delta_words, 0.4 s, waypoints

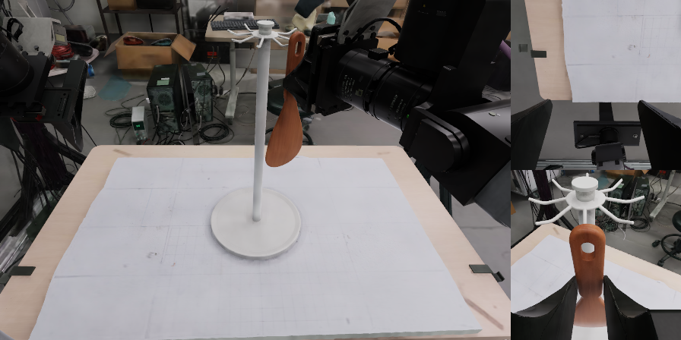R 64 172 410, -54 3 84, 84 0 54, 25. L -290 253 357, -1 89 45, 100 -1 3, 86. Camera 548, 2 64 77, 100 -3 0

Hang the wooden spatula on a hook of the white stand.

R left 3 up 2 away 1 tipaway 1 close 25 L right 0 tipaway 0 open 1
